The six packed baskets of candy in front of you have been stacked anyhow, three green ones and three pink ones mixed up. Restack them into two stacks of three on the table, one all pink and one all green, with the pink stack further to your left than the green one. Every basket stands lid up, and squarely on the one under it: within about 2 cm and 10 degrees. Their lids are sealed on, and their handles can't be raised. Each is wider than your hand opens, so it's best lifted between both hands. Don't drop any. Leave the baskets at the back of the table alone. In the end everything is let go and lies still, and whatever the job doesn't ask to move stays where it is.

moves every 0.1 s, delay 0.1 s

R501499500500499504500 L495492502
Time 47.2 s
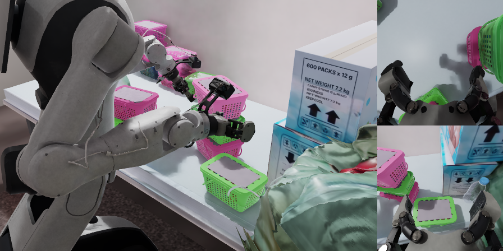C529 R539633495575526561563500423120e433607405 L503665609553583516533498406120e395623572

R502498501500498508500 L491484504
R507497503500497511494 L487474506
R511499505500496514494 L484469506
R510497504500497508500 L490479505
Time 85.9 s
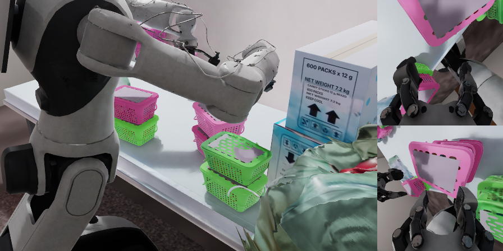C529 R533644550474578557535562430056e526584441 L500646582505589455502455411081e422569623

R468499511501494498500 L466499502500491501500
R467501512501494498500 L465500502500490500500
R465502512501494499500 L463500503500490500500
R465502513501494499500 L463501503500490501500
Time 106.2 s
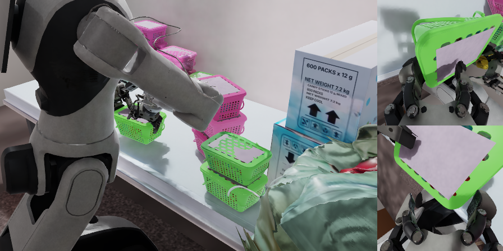C529 R453677572460577549588547499110e507607472 L439678599541583462569445454064e371557622

R494497501 L509494494498501497500
R494496501 L509494494498501498500
R493496501 L509495494
R493496501 L509495495
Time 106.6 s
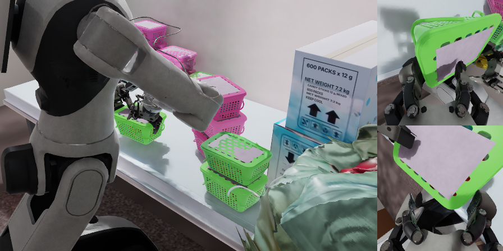C529 R453678572460578549588547498110e507607472 L439678599541583462569444454064e371557622

R493496501 L509495495499500497500
R493496501 L509494495499500497500
R497485495 L512484488499501497500
R500475489 L515474482498501498500
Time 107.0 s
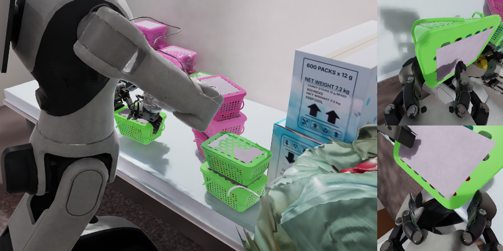C529 R453677572460578549588547498110e508607471 L440678599541583462569445454064e370557621

R510467476501500501500 L526465469498502497500
R516464465 L532462459499503497500
R515470465501500500500 L531466458499503496500
R512475471501501500500e510493465 L528471464498502496500
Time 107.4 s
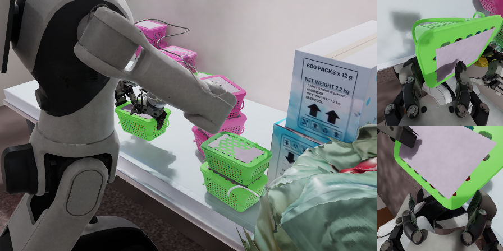C529 R459666561461578549588547497110e515603460 L446667588540583462569445453063e368554621

R509478473e506495466 L525474466498502497500
R504484482 L520480475499503497500
R505484481 L520480474498503497500
R507481476502500501500 L523478469498502497500
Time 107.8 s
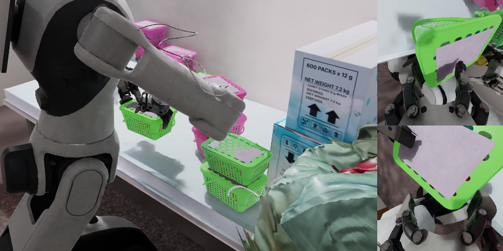C529 R465660551462578549589546495110e518600448 L452661578539583461568445452063e369555621

R510479472 L525475465499503496500
R504484481 L519480474499502497500
R505484481 L519480474498502497500
R506481476501499502500 L522478469498503497500
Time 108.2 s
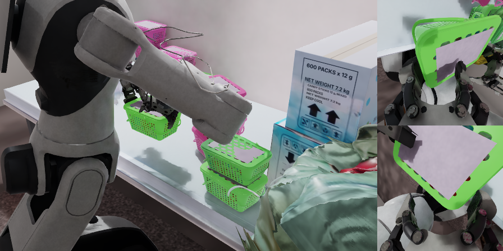C529 R470654541463578551589546494110e520595437 L458655569539583460568445451063e373557623

R509479473501500501500 L524474465498503497500
R505484482 L518479474499502497500
R504484481501500501500e494493476 L518479474499503496500
R506481476e491489469 L521477469499503497500
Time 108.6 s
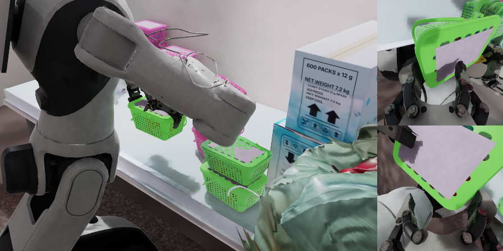C529 R475649532464578551588546493110e519589425 L464650560538583460567445450063e379561624

R508480472 L523475466498503497500
R504485481 L518480475498503496500e516515502
R504485481501500501500 L518480475499503496500e518516501
R505482476 L519477469499502497500
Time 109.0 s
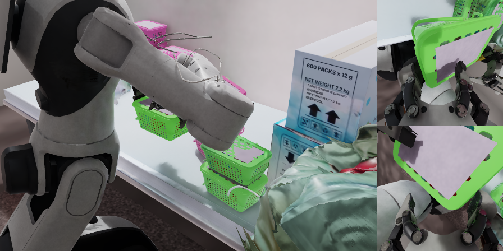C529 R481643523464578552588547491111e516584414 L470644551538583459566445449063e387566626

R509480473 L522474465498503497500
R505484482 L518479475498502496500
R505484483501500500500 L519479476498502496500
R506481478 L520478472499502497500
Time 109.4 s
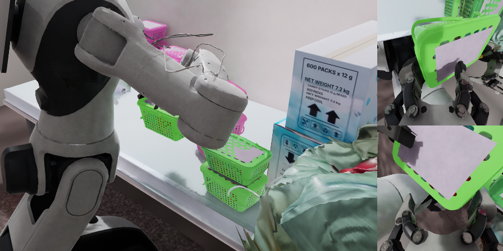C529 R486637513465578552588546490111e511576404 L475638541537583458565445448063e398572626

R510480474501500501500 L525475468499502496500e546505496
R506486483 L519480477498502496500e536495498
R508486485 L522480480499502496500
R511482482502499501500 L526479477
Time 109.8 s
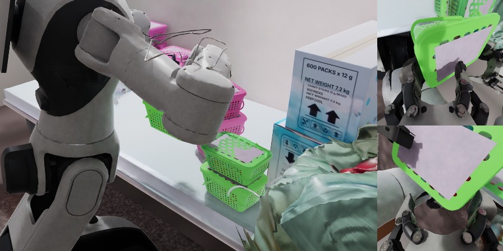C529 R492632504465578552588547489111e505568395 L481633532536583457564445447064e412574624

R518481480 L531475473499502497500
R510486487 L523480481498502497500e533484494
R512487490501500501500 L526481484498501496500e532477495
R516484488 L531480484499501497500
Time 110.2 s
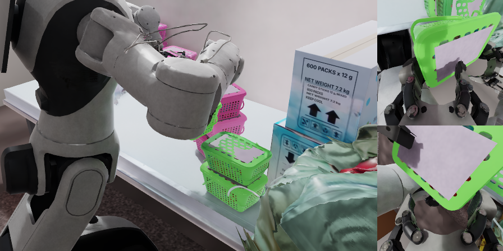C529 R499627496466578553588546488111e499563390 L489627524535583456563444446064e426573621

R522482487502500500500 L536477480499501497500
R514487492 L527481486499500497500e527480490
R515488494 L528482488499500497500e524474491
R520486494501499502500 L533482488
